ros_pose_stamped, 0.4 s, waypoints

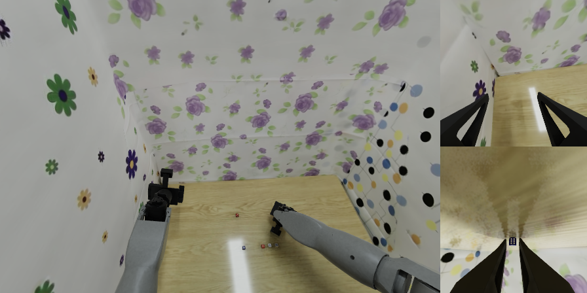R 587 -249 14, 48 -30 -82, 53 85 0, 23. L 605 275 209, 79 6 -60, -4 -99 -14, 89. Base. Camera 156 60 930, 69 0 -73, 0 -100 0
right_pose: {position: {x: 0.5874, y: -0.2491, z: 0.0144}, orientation: {x: 0.264, y: 0.917, z: -0.084, w: 0.287}}
right_gripper: {position: 0.0226}
left_pose: {position: {x: 0.6050, y: 0.2747, z: 0.2088}, orientation: {x: -0.895, y: 0.046, z: -0.441, w: 0.054}}
left_gripper: {position: 0.0889}
base: {forward: 0.0000, left: 0.0000, turn_left: 0.000}

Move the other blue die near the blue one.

right_pose: {position: {x: 0.5872, y: -0.2449, z: 0.0174}, orientation: {x: 0.260, y: 0.919, z: -0.083, w: 0.286}}
right_gripper: {position: 0.0068}
base: {forward: -0.0002, left: 0.0000, turn_left: 0.000}
